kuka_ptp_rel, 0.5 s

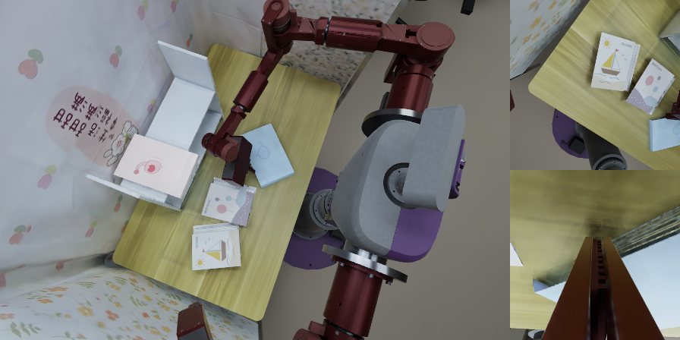R joints -10 96 -8 -73 -74 -89 -112, 340 -23 26, -41 -6 -91, 16 -99 -1, 0. L joints 79 -107 94 115 -21 64 -28, 276 417 423, 27 -2 -96, 62 -76 19, 92. Camera 243 190 1043, 8 -21 -97, -93 -36 0

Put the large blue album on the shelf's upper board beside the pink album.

R: PTP_REL {A1 2.77, A2 -0.88, A3 1.61, A4 -2.30, A5 2.21, A6 -1.91, A7 1.03}
